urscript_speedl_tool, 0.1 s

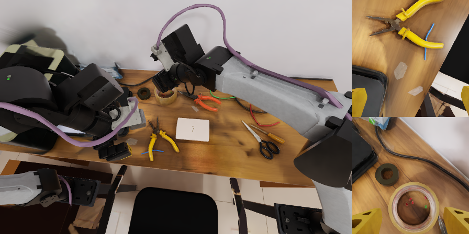R -58 405 355, -51 69 51, 71 0 70, 59. L -171 400 140, 24 97 7, 32 -1 -95, 94. Camera 552, -5 90 43, 100 5 0

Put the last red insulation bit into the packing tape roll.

speedl(in_tool([-0.028, 0.001, -0.040, 0.00, -0.16, 0.00]), a=5) # right
rq_move(1) # right
speedl(in_tool([0.000, 0.000, 0.000, 0.00, 0.00, 0.00]), a=5) # left
rq_move(0) # left
